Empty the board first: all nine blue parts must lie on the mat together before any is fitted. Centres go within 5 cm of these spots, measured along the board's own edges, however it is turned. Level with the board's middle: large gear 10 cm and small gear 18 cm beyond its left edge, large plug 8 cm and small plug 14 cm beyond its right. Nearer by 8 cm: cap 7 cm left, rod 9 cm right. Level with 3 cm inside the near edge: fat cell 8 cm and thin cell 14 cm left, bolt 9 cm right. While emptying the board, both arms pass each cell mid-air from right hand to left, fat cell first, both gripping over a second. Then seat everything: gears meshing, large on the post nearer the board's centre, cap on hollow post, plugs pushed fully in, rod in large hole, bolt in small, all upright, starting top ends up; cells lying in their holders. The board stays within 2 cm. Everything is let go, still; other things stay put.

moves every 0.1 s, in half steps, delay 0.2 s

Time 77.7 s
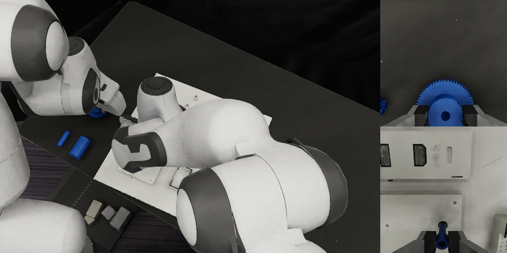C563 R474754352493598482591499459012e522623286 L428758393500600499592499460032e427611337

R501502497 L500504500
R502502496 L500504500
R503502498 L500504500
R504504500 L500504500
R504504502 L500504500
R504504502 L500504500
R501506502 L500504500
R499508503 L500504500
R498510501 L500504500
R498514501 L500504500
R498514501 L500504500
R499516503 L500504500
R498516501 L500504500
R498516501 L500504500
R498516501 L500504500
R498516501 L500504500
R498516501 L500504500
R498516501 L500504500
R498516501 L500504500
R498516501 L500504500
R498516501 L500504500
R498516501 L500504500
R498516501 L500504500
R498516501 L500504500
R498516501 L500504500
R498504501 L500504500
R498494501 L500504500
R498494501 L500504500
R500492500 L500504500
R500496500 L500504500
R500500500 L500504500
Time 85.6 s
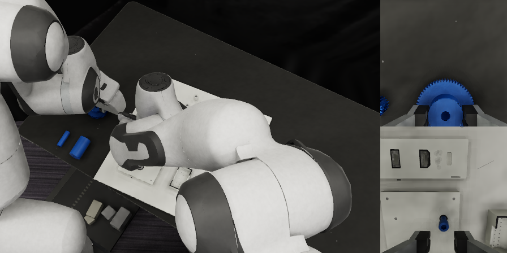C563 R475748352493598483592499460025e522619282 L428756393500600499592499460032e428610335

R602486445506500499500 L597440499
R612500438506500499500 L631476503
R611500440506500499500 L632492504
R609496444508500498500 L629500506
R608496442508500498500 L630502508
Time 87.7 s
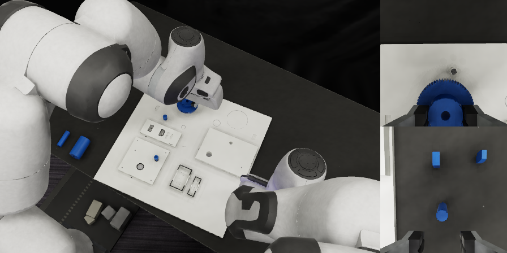C563 R550743313498600496592500460036e540598252 L495751395500600499592500460032e453614331

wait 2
R503512510 L498504501
R507524519 L498508501
R509540520 L498508501
R508546514 L501510502
R503536505 L502506503
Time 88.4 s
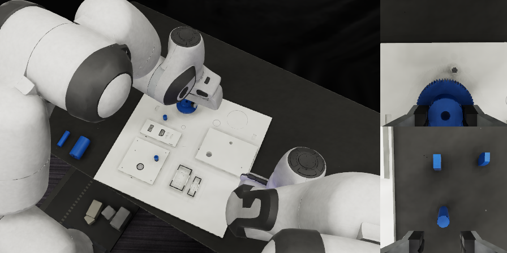C563 R551747316498600496592500460036e542600256 L495751394500600499592500460032e453614331

R499524503 L502504503
R501514502 L502504503
R503512501 L499504503
R503510501 L500504500
R501508502
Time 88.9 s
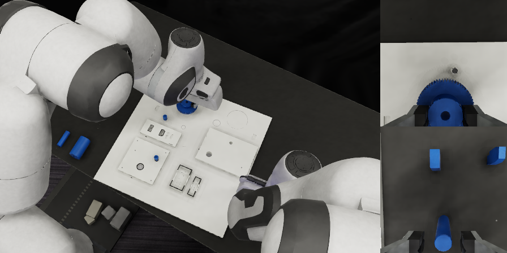C563 R551752316498600496592500460036e544604262 L495752394500600499592500460032e453614332

R501504502502500499465 L502502499
R501504502502500499465 L503502501
R503504501502500499480 L501502502
R502504499499500498485 L498504501
R502504499500500500485 L498504501
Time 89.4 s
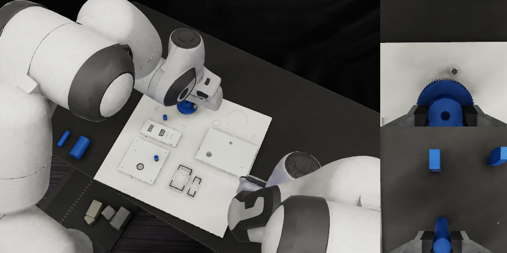C563 R551753316498600497592500460015e544605263 L495752395500600499592500460032e453615332

R502504499500500500485 L500504500
R502504499
R502504499
R502504499
R502504499
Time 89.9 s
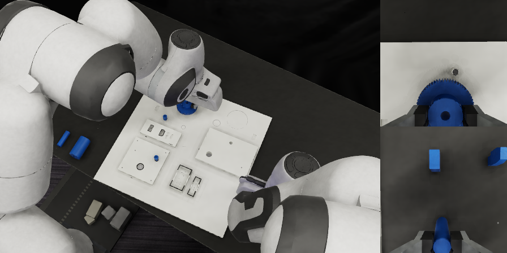C563 R551753316499600497592500460015e544605263 L495753395500600499592500460032e454615333

R502504499
R502504499
R502504499
R502504499
R502504499
R502504499
R502504499
R502504499
R502504499
R502504499 L500510500
R502504499 L500520500
R502504499 L500522500
R502504499 L500514500
R502504499 L500504500
R502504499 L500504500
R502504499
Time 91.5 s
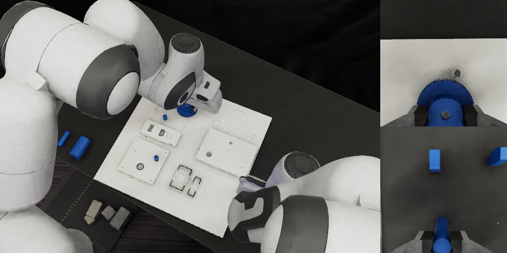C563 R551753316499600497592500460015e544604263 L495757395500600499592500460032e455617335

R502504499
R502504499
R502504499
R502504499
R502504499
R502504499
R502504499
R502504499
R502504499
R502504499
R502504499
R502504499
R501492497 L500502500502500499514
R501480497 L500502500502500499511
R493450500 L500502500500500500511
R482424506 L500498500
R438430520 L501484502
R401448532 L499476498
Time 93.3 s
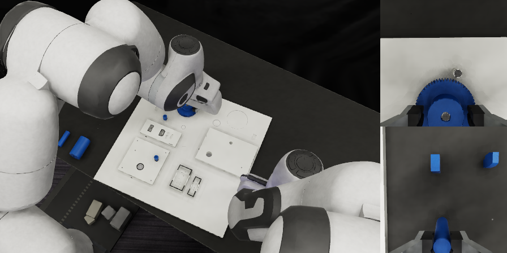C563 R550745317499600497592500460015e542602259 L495757395500600500592499460043e455617334

R372480542 L498462497
R375492544 L498454497
R380500544 L465454499500500500493
R376502546 L432460498500500500493
R375498547 L389480500
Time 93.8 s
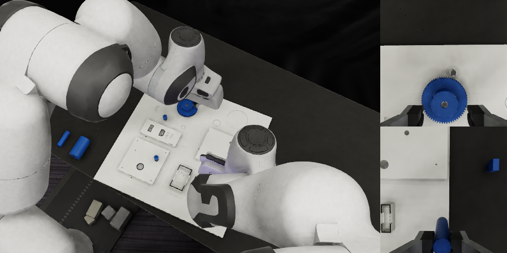C563 R524739325498600497592500460015e533599255 L495750395500600500592499460040e452613331

R379496547 L377492500500500500505
R379498547 L373500500
R376500546 L375498501
R376498546 L375496501
R376500546 L374498499
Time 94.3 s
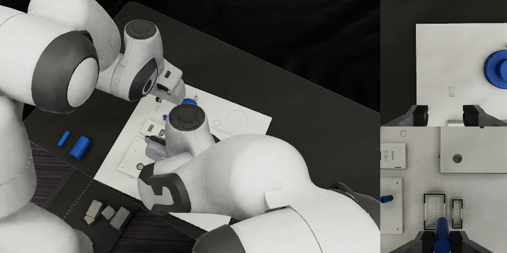C563 R489739337498600497592501460015e524605266 L463746396500600499592500460034e439607328

R392518542 L375500501
R410538536 L375498501
R453548523 L375496501
R485542513 L375496501
R503516505 L390500501
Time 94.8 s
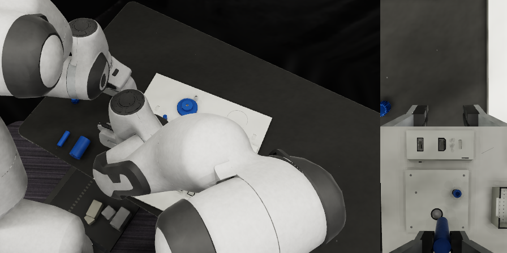C563 R464746346498600496592500460015e516614276 L430746396500600499592500460034e428605329

L402504502
R496492500 L437512502
R497494499 L460520502
L488514503
L498506501
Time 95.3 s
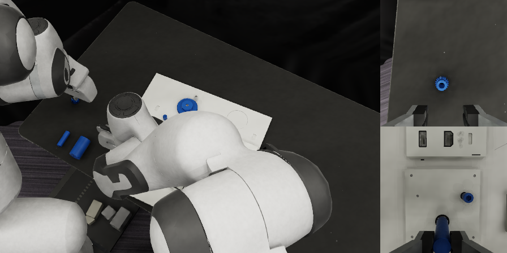C563 R464748346498600497592500460015e514617279 L408748397500600499592500460034e420605330

hold
hold
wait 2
R500502500 L505508509
R498506501 L511520519
R498508501 L511536523
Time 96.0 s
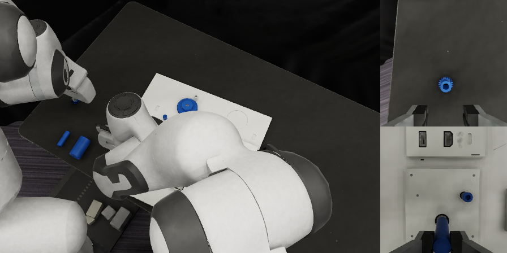C563 R464748346499600497592500460015e514617279 L408749397500600499592500460034e419607333

R498510501 L508546518
R499506503 L502536508
R500504504 L500524504
R499504503 L499514503
R497504502 L499512503
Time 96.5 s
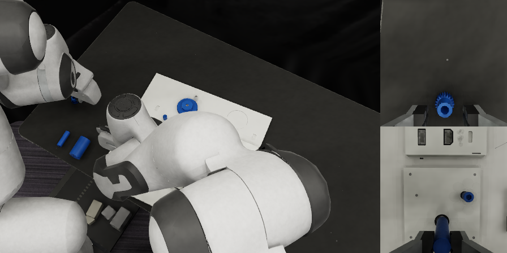C563 R464749346499600497592500460015e514618280 L410757400500600499592500460034e419612339

R497504499 L501510502
L501506502
R502502499 L501504502502500499465
L499504503502500499465
R500504500 L498504501500500500479
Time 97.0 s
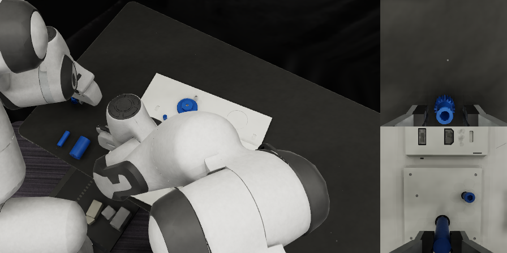C563 R464750346499600497592500460015e514618280 L410758400500600499592500460028e419613340

R500504500 L499504498500500500485
R500506500 L500504500500500500485
R500508500 L500504500500500500485
R500508500 L500504500
R500508500 L500504500
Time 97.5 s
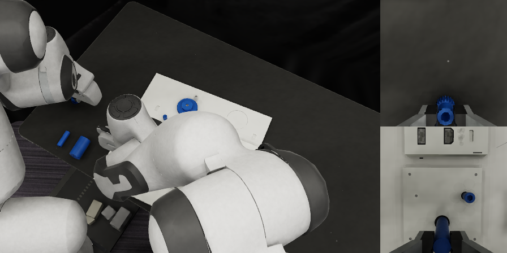C563 R464750346499600497592500460015e514618280 L410758400501600500592499460015e419613340

R500504500 L500504500
L500504500
L500504500
L500504500
L500504500
hold
L500504500
hold
L500504500
L500504500
L500504500
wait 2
L500492500
L500480500
R500500500500500500514 L506452499
R500500500500500500512 L513426499
R500500500500500500512 L555424498
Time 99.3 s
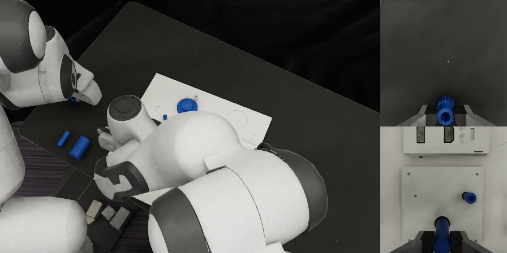C563 R464751346499600497592500460015e514619281 L410757401501600500592499460015e419612338

R499496503 L589436497
R499484503 L620470500
R499476498 L623488500
R500462496 L621500501
R500452496 L625498504
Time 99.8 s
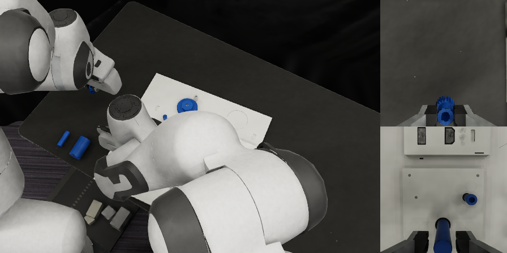C563 R464750347499600497592500460027e514618279 L433743401501600500592499460015e428604328

R539456491 L625496504
R577466485 L623496505
R619486477 L621498506
R629494476503500501500 L623498505
R633498474 L625498504
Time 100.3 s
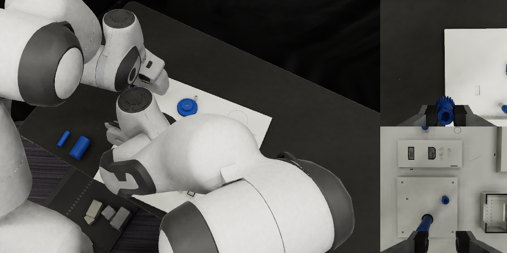C563 R474741345500600497592499460027e519611273 L462743401501600500592499460015e438606329

R634496476 L623498505
R632496477 L610508506
R632498477 L594520506
R631498475503500501500 L550532506
R632498477 L519534505
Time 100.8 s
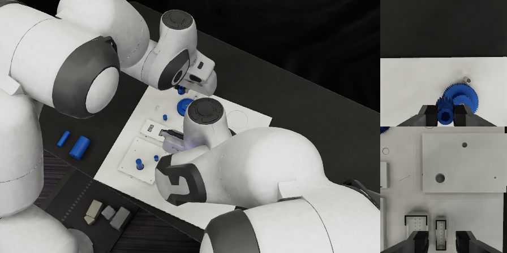C563 R513741339500600498591499460027e531604265 L495746401501600500592499460015e450612331

R632496477 L498516504
R632498477
R620508479503498501500 L503490501
R607518482 L502492499
R563532489 L500494500
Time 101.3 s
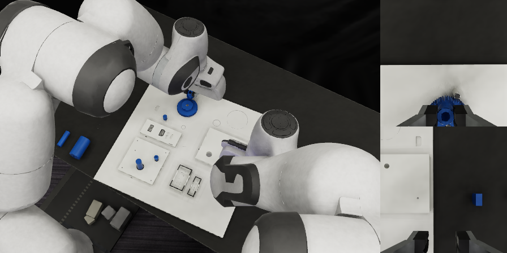C563 R544741334500600499591500459027e540603261 L497751402501600500592499460015e453616335

R530538496 L500496500
R502524503
R501506502
R503494501
R501496497
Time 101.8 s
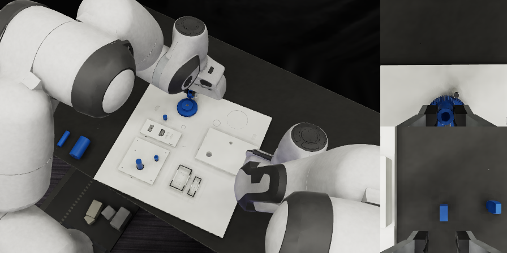C563 R556747332500600500592500460027e546606265 L497750402500600500592500460015e453616334

hold
hold
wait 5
R503512510 L512502500500502500490
R509524520 L522506501500504500490
R510540525 L525510504500506500490
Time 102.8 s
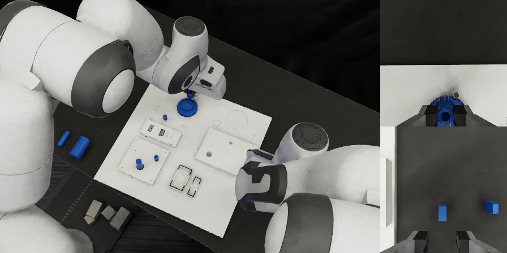C563 R556747332500600500592500460027e546606266 L498750402500600500591500460015e454616334

R508546518 L519514505
R501536509 L507510505
R500524504 L501506502
R502514503 L501504502
R501512502 L501504502
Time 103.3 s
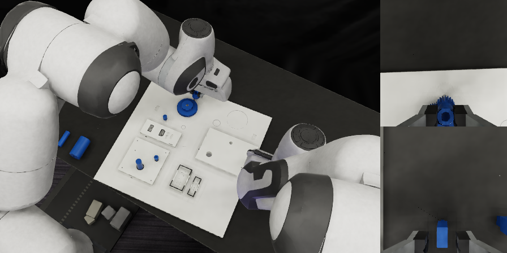C563 R557756335499600500592500460027e548611272 L501752402501600500590499457015e455618335

R501510502 L499504503
R499506503
R499504503501500497474 L498504501
R499504503501500497474 L500502500
R501504502502500499488 L502502499
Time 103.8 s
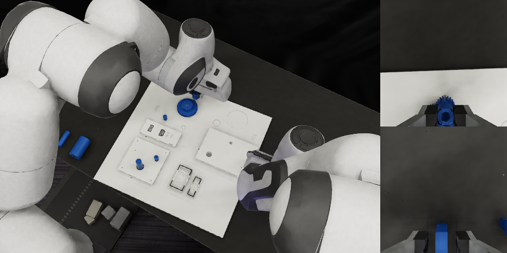C563 R557757335500600500592500460012e549612273 L501752402501600500590500457015e455618336

R503504501500500500491 L503502501
R500504500500500500491
R500504500500500500491 L500504500
R500504500 L500504500
R500504500 L500504500
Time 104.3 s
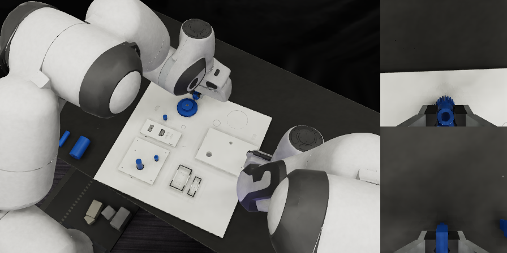C563 R558757336500600500592500460010e548613273 L502752402501600500590500457015e455619336

hold
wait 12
L500510500
L500520500
L500522500
L500516500
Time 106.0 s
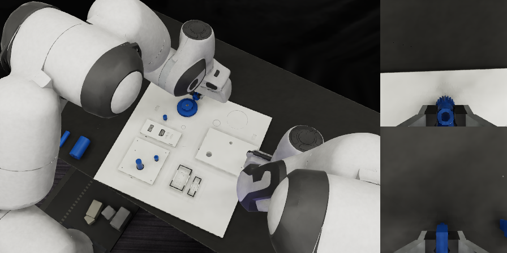C563 R558757336500600500592500460010e548613273 L501755402500600500590500457015e456620336

L500504500
L500504500
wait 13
L500502500500500500514
L498502501500500500512
L500500500500500500512
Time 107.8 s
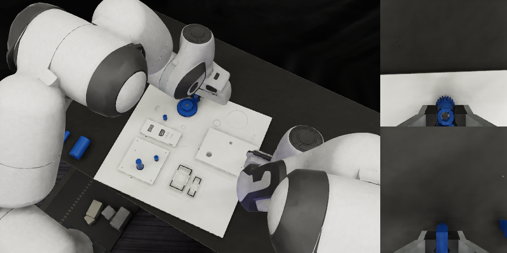C563 R558757336500600500592500460010e548613273 L502757402501600500590500457015e457621338

hold
L500484500
L499476498
R500492500 L498458497
R500480500 L498446497
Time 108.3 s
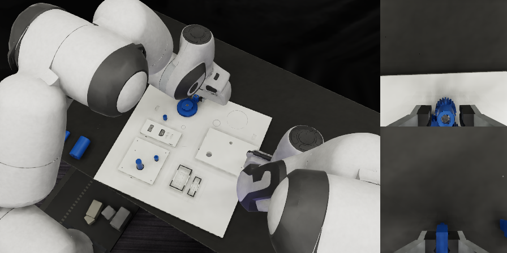C563 R558757336500600500592500460010e548612272 L502756403501600501590500457028e456620337

R492450502 L466448485498500501507
R486426504 L436456473497500502507
R448424521 L393476458496500500505
R414438536 L381486454496498500500
R384470551 L373496449
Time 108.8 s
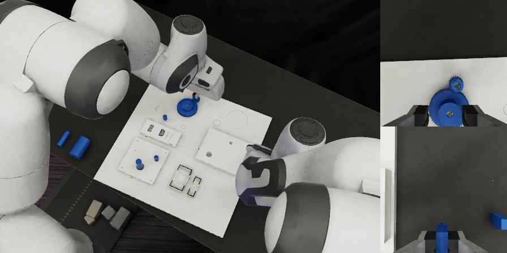C563 R554745337501600501592500460010e544608268 L490746399499600498590500457033e449612331

R382488552 L378496448497500502500
R388500554 L379492450497500502500
R387502556 L379492450495500503500
R385498557 L379494450497500502500
R387496556 L378496448497500502500
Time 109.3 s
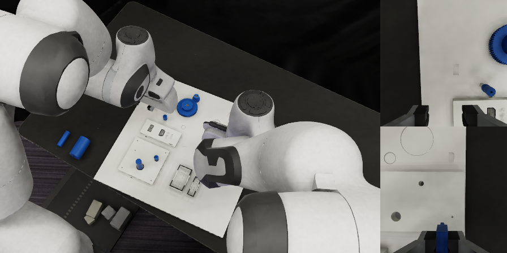C563 R524742351500600501592500460010e534608271 L458746386498600494591500459033e437604325

R387498556 L377494451497498502500
R388498558 L377494451
R385500557 L380494452497500502500
R385500557 L379496450497500502500
R404522549 L391500455495500503500
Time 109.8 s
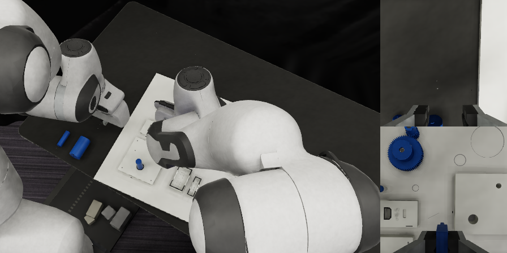C563 R494742364500600500592500460010e524617280 L426746374496599491592500460033e426600319

R425542541 L401504460
R465552523 L438516473
R488542511 L466526485
R502512503 L494520497
R499498503 L500506500
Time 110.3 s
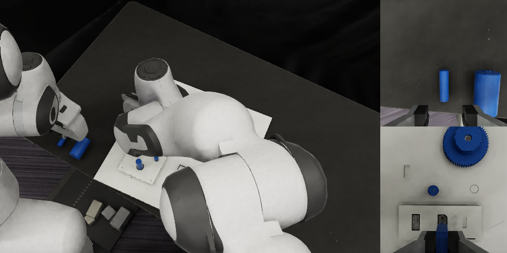C563 R478752372500600500592500460010e516627288 L406748366495599488592500460033e420599318

R497492502 L501494502
R498494501 L501494497
R500494500 L502498496
R500494500 L502498496
R500494500 L501496497
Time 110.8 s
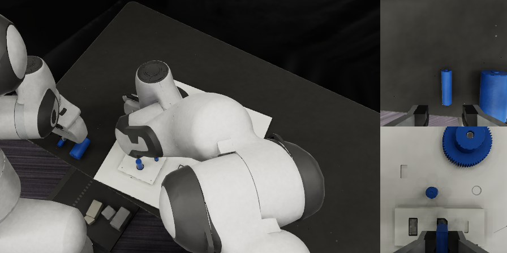C563 R478753372500600500592500460010e516629289 L405751366495599488592500460033e420600321

hold
hold
hold
hold
hold
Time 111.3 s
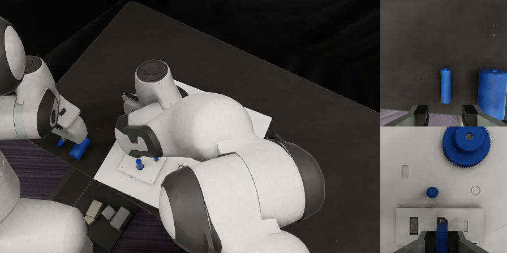C563 R478752372501600500592500460010e516628289 L405750366495599488592500460033e420601322

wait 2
R500506500 L505514509498500501500
R500510500 L510528517
R498514501 L509542520
R498512501 L505546513499498498500
R499510503 L498534501
R499506503 L497524499
R500506504 L500514500
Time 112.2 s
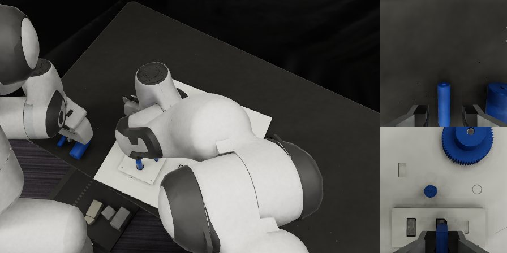C563 R478754372501600500592499460010e516629289 L407758368495599487592499460033e420605330

R500504504 L503512501
R498506504 L501508502
R497506502 L498506501
R497506499 L498504501500500500467
R499506498 L498502501500500500467
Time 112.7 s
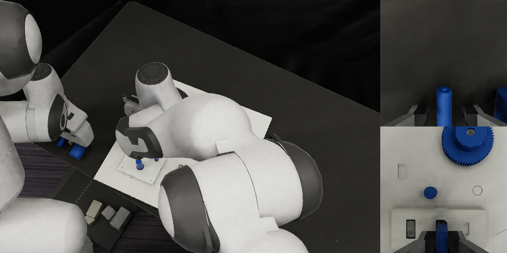C563 R478754372501600500592500460010e516629289 L407761368495599487592499460033e420608333

R500504500 L501502502500500500481
R502504499 L501502502500500500487
R500506500 L501502502500500500487
R500506500 L501502502500500500487
R500512500
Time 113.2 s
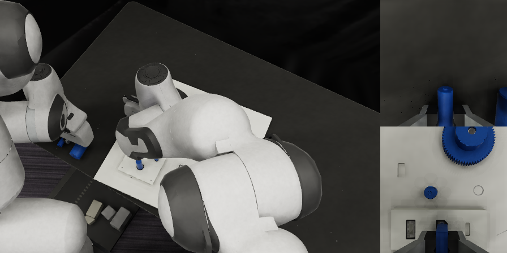C563 R478755372501600500592500460010e516630290 L406761368495599487592499461013e420608334

R500516500
R500516500
R500510500
R500504500
R500504500
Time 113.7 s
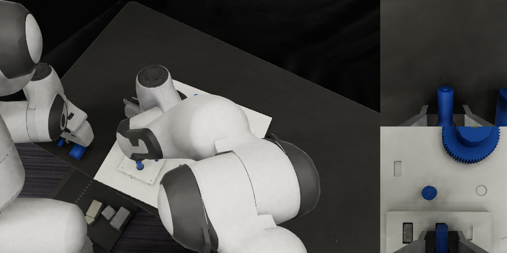C563 R478757372500600500592500460010e515631290 L407761368495599487592499461013e420608334

R500504500
R498504501
R500504500
R498504501
R498504501
R498504501
R498504501
R500504500
R498504501
R498504501
R500504500
hold
R498502501
R498502501500502500514
R500502500500502500512
R500500500500500500512
R499496503
